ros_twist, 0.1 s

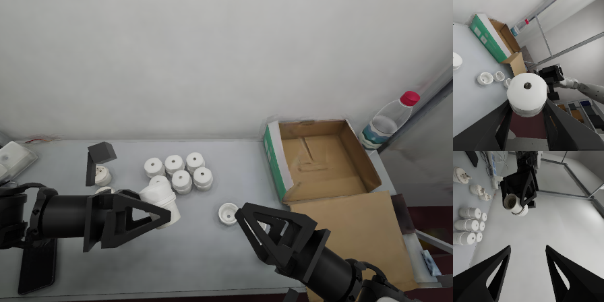R 384 -142 254, 58 80 15, -15 -7 99, 62. L 397 -17 224, 7 -97 -22, -48 -23 85, 48. Camera 291 -103 565, 54 -4 -84, -3 -100 3

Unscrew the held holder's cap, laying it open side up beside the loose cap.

right_twist: {linear: {x: 0.035, y: 0.153, z: -0.012}, angular: {x: -0.60, y: -0.37, z: 0.36}}
right_gripper: {position: 0.063}
left_twist: {linear: {x: 0.032, y: 0.015, z: 0.013}, angular: {x: 0.00, y: -0.07, z: 0.05}}
left_gripper: {position: 0.004}
